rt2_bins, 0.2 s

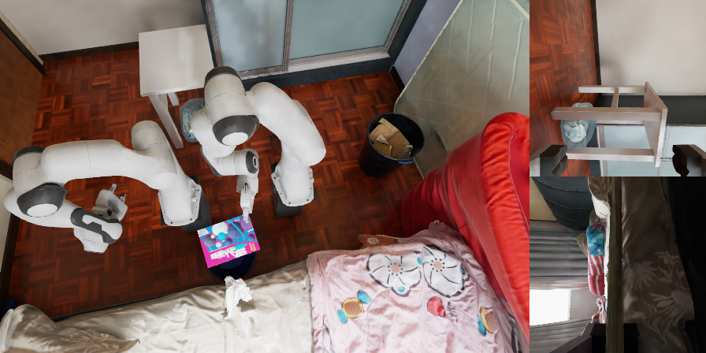R -188 -16 54, -97 20 -16, 16 -3 -99, 10. L 85 547 -70, 95 -31 -5, 5 -2 100, 77. Camera -542 -30 1188, 42 -7 -90, -18 -98 0

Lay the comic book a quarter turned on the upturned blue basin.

0 128 133 106 128 129 119 255 128 128 128 128 128 128 0
